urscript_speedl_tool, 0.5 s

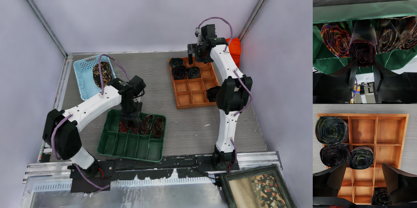R 241 737 657, -7 83 55, 99 0 12, 85. L -109 757 284, 11 99 -6, 98 -11 -15, 35. Camera 873, 1 89 46, 100 -1 0

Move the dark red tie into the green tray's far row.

speedl(in_tool([0.000, 0.000, 0.000, 0.00, 0.00, 0.00]), a=5) # right
rq_move(5) # right
speedl(in_tool([0.000, 0.011, 0.032, 0.14, 0.00, -0.01]), a=5) # left
rq_move(190) # left
